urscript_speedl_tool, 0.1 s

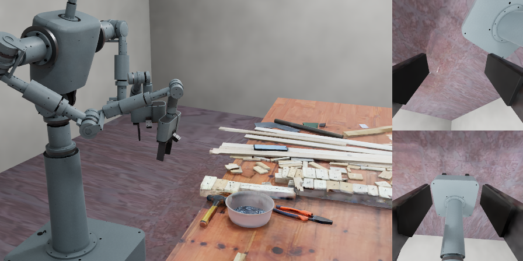R -135 748 1757, -18 98 6, -31 0 -95, 67. L -222 757 1990, -4 98 21, -99 0 -16, 79. Base. Camera 868, 0 34 94, 100 0 0

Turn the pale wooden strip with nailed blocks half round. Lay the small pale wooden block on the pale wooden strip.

speedl(in_tool([0.000, 0.000, 0.000, 0.00, 0.00, 0.00]), a=5) # right
rq_move(64) # right
speedl(in_tool([0.000, 0.000, 0.000, 0.00, 0.00, 0.00]), a=5) # left
rq_move(29) # left
set_base([0.051, -0.010, 0.01])
